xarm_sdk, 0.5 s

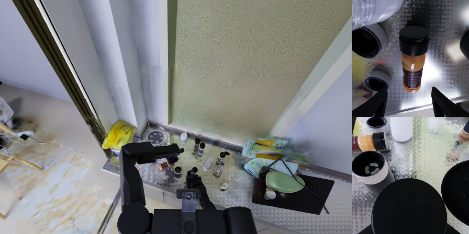R 362 -59 59, 76 28 -58, 35 -94 0, 37. L 467 95 83, 1 29 -96, -86 -49 -16, 53. Camera -110 68 1275, 64 -2 -77, 0 -100 3
right.set_servo_cartesian([361.8, -59.3, 58.9, 179.8, -54.6, 20.5])
right.set_gripper_position(317)
left.set_servo_cartesian([467.4, 94.6, 82.7, -170.6, 14.0, -57.8])
left.set_gripper_position(455)

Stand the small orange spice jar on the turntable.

right.set_servo_cartesian([354.7, -62.7, 58.8, 180.2, -54.0, 19.5])
right.set_gripper_position(491)
left.set_servo_cartesian([463.0, 96.2, 71.4, -170.0, 16.0, -58.7])
left.set_gripper_position(463)
